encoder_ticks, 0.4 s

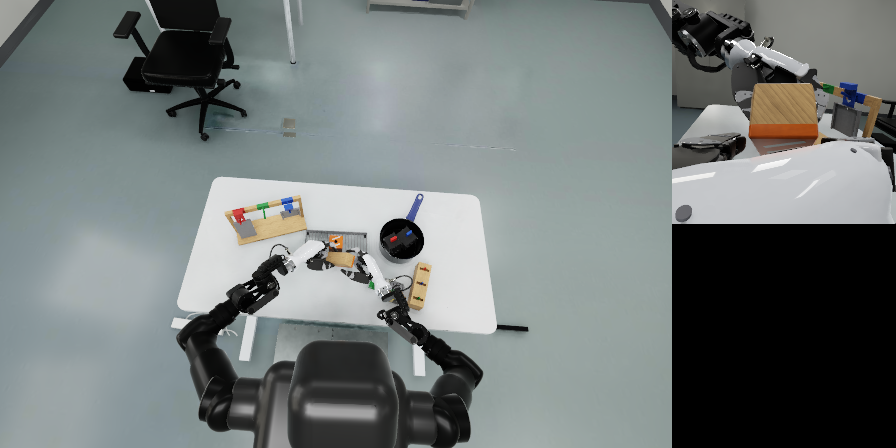R joints 24 -19 36 91 -66 -26 -4, 428 -13 108, 17 98 9, 97 -18 14, 60, tips -52 97 196, -53 189 183, -63 128 153, -84 130 144, -104 131 134. L joints -36 25 -39 -86 80 -5 6, 436 24 104, -13 -95 -29, 97 -18 14, 41, tips 39 121 193, 43 186 194, 56 130 159, 76 134 150, 96 137 141. Camera 67 10 1147, 43 2 -90, 7 -100 2
2324,1833,2460,3085,1297,1754,2000,60,-52,97,196,-53,189,183,-63,128,153,-84,130,144,-104,131,134,1639,2332,1603,1066,2961,1989,2116,41,39,121,193,43,186,194,56,130,159,76,134,150,96,137,141

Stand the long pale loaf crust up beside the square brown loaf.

2323,1843,2467,3081,1287,1760,1990,0,-53,105,197,-55,182,186,-63,128,153,-84,130,144,-104,131,134,1639,2332,1603,1067,2961,1989,2116,0,39,120,193,43,187,193,56,130,159,76,134,150,96,137,141
